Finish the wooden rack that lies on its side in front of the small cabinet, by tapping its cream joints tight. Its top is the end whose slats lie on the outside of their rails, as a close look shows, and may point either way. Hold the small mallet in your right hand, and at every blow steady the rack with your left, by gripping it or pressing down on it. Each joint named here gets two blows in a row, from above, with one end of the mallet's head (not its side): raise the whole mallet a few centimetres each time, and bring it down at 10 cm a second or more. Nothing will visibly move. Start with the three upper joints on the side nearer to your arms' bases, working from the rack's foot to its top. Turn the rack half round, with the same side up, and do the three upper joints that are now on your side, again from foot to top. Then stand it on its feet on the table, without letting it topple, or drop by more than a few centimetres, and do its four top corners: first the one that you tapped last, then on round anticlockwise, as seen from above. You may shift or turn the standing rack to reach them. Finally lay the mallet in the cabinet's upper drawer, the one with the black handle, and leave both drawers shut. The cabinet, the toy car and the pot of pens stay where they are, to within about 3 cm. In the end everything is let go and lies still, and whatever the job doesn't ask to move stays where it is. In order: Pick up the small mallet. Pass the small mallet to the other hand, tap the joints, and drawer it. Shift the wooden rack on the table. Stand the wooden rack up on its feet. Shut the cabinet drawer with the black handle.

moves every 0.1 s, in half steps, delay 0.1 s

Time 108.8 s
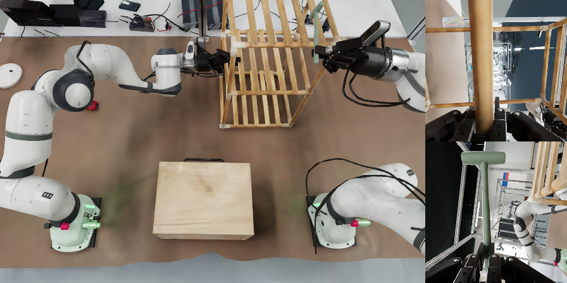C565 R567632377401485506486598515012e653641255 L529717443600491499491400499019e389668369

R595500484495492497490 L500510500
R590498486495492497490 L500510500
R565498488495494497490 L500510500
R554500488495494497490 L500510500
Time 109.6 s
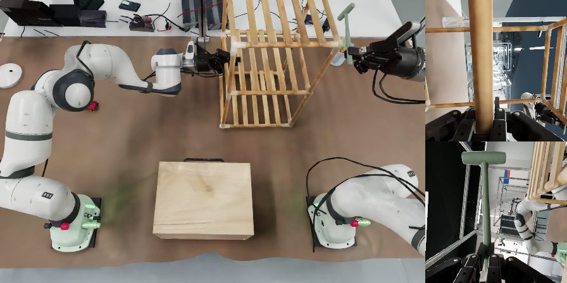C565 R588632377401484503485598515012e656642255 L529717443600491499491400499019e389668369

R529500487495494497490 L500510500
R524500486496494495490 L500510500
R523500485496494495490 L500510500
R523500485496494495490 L500510500
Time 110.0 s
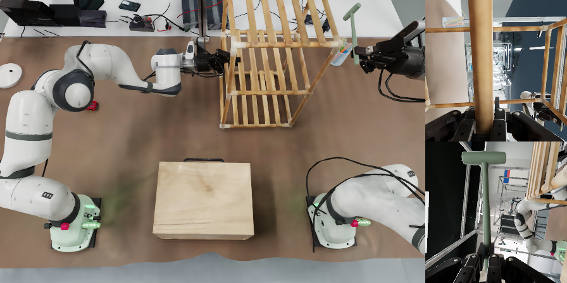C565 R592632377401484503485598514012e656641256 L529717443600491499491400499019e389668369

R523500485495494497490 L500510500
R516500484495494497490 L500510500
R509500485495496497490 L500510500
R505500484495496497490e486496496 L500510500
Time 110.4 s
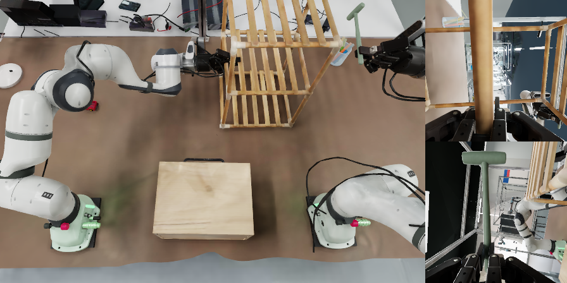C565 R594632378401484503485598514012e656641257 L529717443600491499491400499019e389668369

R503500483495496497490 L500510500
R503500483495496497490 L500510500
R503500483495496497490 L500510500
R501500487496496495490 L500510500
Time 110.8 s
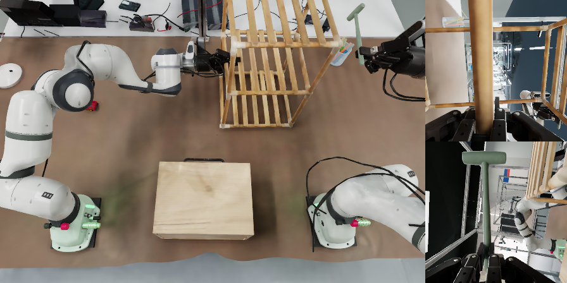C565 R595633377401484502485598513012e656640257 L529717443600491499491400499019e389668369

R499500490 L500510500
R499500495 L500510500
L500510500
L500510500
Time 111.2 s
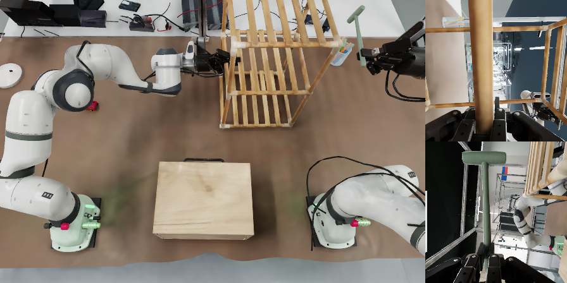C565 R595632375401486501486598512012e654640256 L529717443600491499491400499019e389668369

L500510500
L500510500
L500510500
L500510500
L500510500
R499500497 L500510500
R500500493 L500510500
R500500493 L500510500
R500500496 L500510500
R499530495492500502490 L500510500
R498560496483498501490 L500510500
R496586495476498502490 L500510500
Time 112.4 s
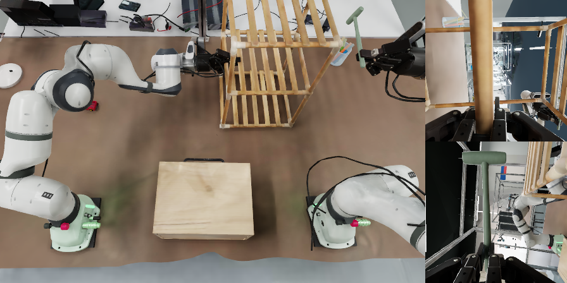C565 R595634375401487500487599510012e654640257 L529717443600491499491400499019e389668369

R495598497472496504490 L500510500
R495602497469496505490 L500510500
R498534496488500505490 L500510500
R502468497508502502490 L500510500
